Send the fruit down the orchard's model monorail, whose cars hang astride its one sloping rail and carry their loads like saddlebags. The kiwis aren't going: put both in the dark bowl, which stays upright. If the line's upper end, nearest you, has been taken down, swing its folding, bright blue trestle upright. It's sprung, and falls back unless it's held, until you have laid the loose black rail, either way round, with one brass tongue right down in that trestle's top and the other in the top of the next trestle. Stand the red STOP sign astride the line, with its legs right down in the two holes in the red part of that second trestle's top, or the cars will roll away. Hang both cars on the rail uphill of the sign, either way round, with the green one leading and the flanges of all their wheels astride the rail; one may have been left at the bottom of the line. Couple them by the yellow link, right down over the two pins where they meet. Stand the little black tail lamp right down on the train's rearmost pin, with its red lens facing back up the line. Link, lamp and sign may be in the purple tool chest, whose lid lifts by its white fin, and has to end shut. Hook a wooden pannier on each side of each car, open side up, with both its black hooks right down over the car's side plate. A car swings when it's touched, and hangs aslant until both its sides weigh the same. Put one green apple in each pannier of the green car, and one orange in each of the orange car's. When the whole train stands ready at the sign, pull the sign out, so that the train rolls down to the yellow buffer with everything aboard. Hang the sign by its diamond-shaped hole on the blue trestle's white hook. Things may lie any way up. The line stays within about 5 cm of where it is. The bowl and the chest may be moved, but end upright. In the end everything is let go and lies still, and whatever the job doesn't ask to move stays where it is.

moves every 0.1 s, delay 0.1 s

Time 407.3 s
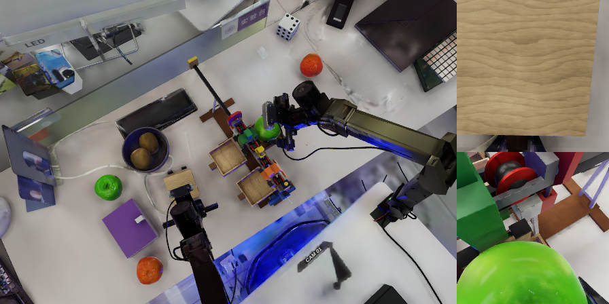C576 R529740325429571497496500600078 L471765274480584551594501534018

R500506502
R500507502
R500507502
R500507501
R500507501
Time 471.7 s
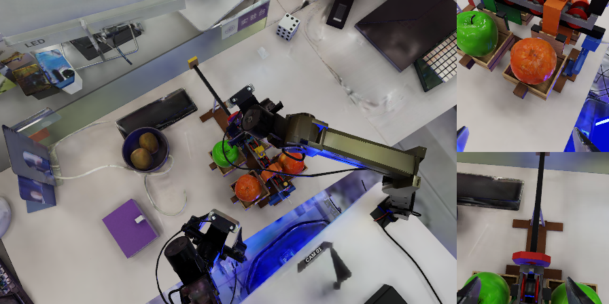C576 R509712325457576549578503562062 L501722259536565567588500453083

R502511502501506499500
R501509502501505499500
R500507502501505499500
R500508502501505499500
R501508501501505499500
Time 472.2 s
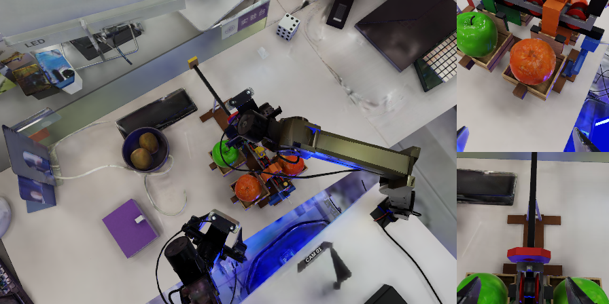C576 R509717324462577551582503558062 L501722259536565567588500452083

R502507501501505499500
R502506502501504499500
R502504502502503499500
R503502502502502499500
R502500503
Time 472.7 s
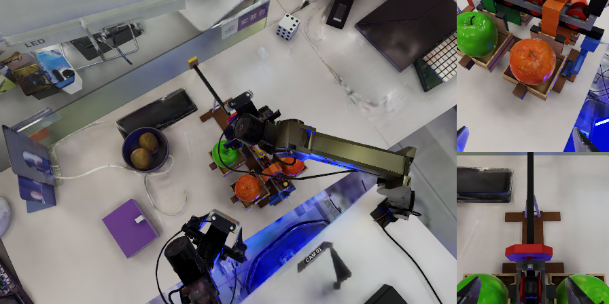C576 R509720324464578551584502555062 L501722259536565567588500452083

R501498503
R501498503
R501499503
R501499503
R501499503
R501499503
R501499503
R501499502
hold
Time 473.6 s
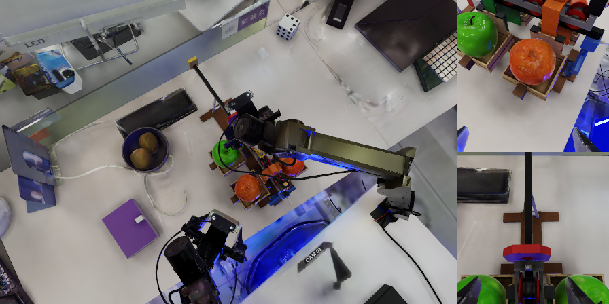C576 R510720324465577553584502554062 L501722259536565567588500452083

hold
hold
hold
R497506505
R495512509500499499500
R494515510
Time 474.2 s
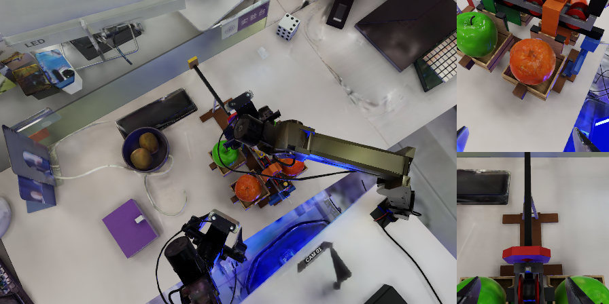C576 R509720325465577553584501554062 L501722259536565567588500452083

R495514509
R494510507
R495508505
R496507504
R497504502
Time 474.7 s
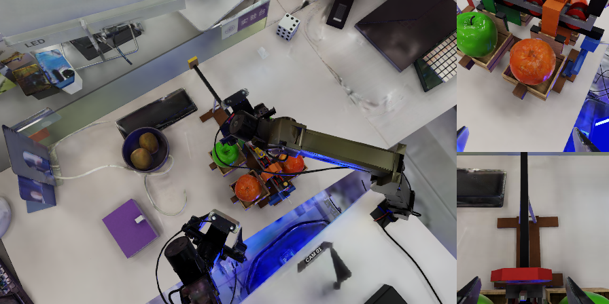C576 R507726329466577554585500553062 L501722259536565567588500452083

R497506502
R497507503
R496508504
R497506503
R498503502
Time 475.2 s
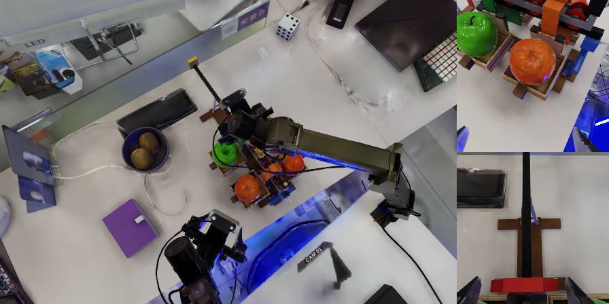C576 R506728330465577553584500554062 L501722259536565567588500452083

R499500500499499500460
R499500500499499500460
R499501500499499500460
R500501500499499500460
R500501500499499500460
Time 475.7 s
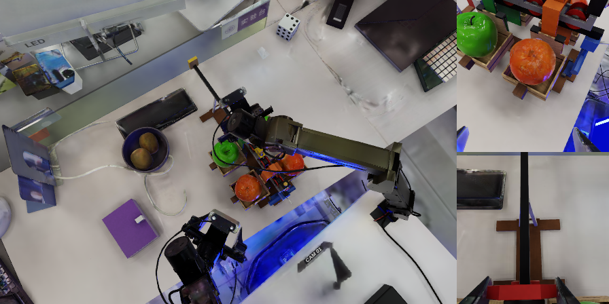C576 R506728331466577554584501554046 L501722259536565567588500452083

R499501500499499499460
hold
hold
hold
hold
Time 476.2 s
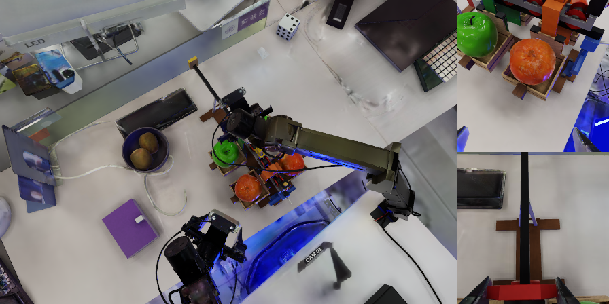C576 R506728331466577553584500554046 L501722259536565567588500452083

R500491500
R499481500
R499467502501499503490
R499454503504500507490
R506443500506500510490
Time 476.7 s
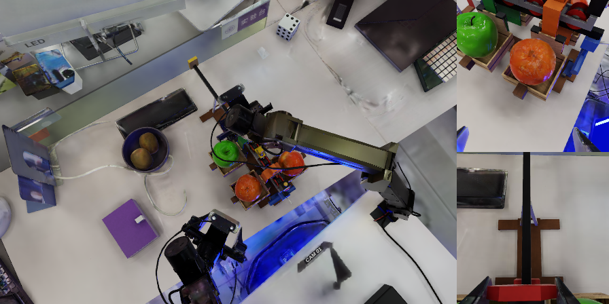C576 R505722331465578552584501555046 L501722259536565567588500452083

R515442495506500510490
R525443486505500509490
R531447480504500507490
R528463475502501503490
R524477472
